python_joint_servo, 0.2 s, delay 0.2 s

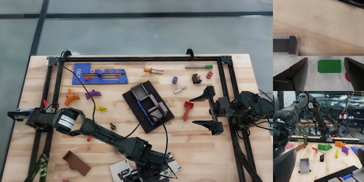R joints 0 14 2 14 -4 -2, -11 -204 224, -6 100 5, 100 6 4, 81. L joints -21 139 107 -39 22 45, -246 -22 30, -46 -17 -87, -36 93 1, 46. Camera -310 11 1041, 43 1 -90, 0 -100 -1
right.servo_j([0.006, 0.251, 0.038, 0.249, -0.063, -0.032])
right.gripper.move(0.081)
left.servo_j([-0.358, 2.424, 1.876, -0.685, 0.391, 0.783])
left.gripper.move(0.046)

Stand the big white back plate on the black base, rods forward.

left.servo_j([-0.365, 2.434, 1.870, -0.661, 0.386, 0.777])
left.gripper.move(0.002)
